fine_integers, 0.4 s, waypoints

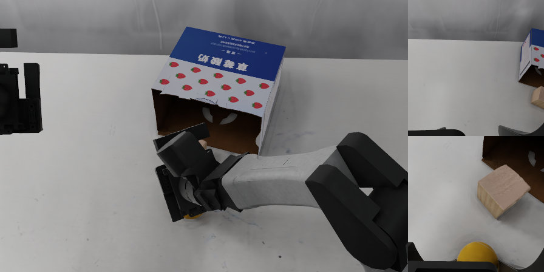R 322 18 36, 60 24 -76, 39 -92 2, 55. L 338 294 259, 77 1 -64, 1 -100 -1, 74. Camera -232 0 905, 64 -1 -77, -1 -100 0
32211,1783,3555,-27830,-5766,-10212,5469,33762,29446,25914,-28376,-72,-13276,7384

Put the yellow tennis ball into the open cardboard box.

34363,-3284,8540,-25911,-2229,-16163,1447,33756,29447,25894,-28380,-71,-13266,7384
